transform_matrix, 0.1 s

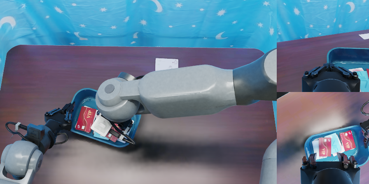R 354 76 125, 7 9 -99, 46 88 11, 64. L 430 226 64, 78 -27 -57, -29 -96 5, 4. Camera 117 -10 1078, 34 1 -94, 4 -100 0
right matrix: -0.883 0.464 0.067 0.354 0.469 0.879 0.089 0.076 -0.018 0.111 -0.994 0.125; gripper: 0.064
left matrix: 0.560 -0.291 0.776 0.430 -0.128 -0.955 -0.266 0.226 0.818 0.050 -0.572 0.064; gripper: 0.004

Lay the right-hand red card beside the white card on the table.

right matrix: -0.879 0.476 0.032 0.357 0.477 0.874 0.089 0.076 0.015 0.094 -0.995 0.071; gripper: 0.065
left matrix: 0.561 -0.291 0.775 0.430 -0.127 -0.955 -0.267 0.226 0.818 0.051 -0.572 0.064; gripper: 0.000
